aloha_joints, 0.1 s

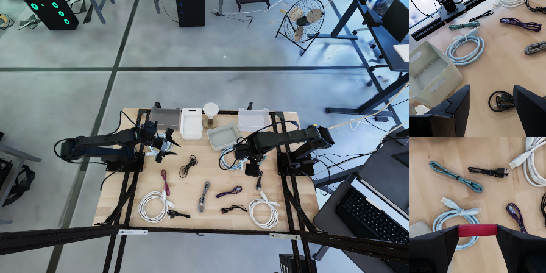R joints 9 89 79 -84 -3 19, -40 -210 178, -4 -6 -100, -98 21 3, 50. L joints 18 45 28 -14 23 39, 20 170 186, -14 -86 -50, -86 35 -38, 38. Camera -301 17 1027, 43 1 -90, 2 -100 -1
[0.319, 0.789, 0.485, -0.243, 0.396, 0.683, 0.48, 0.153, 1.550, 1.383, -1.459, -0.047, 0.336, 0.63]

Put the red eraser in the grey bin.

[0.335, 0.880, 0.550, -0.287, 0.418, 0.783, 0.47, 0.075, 1.612, 1.443, -1.457, -0.010, 0.380, 0.12]
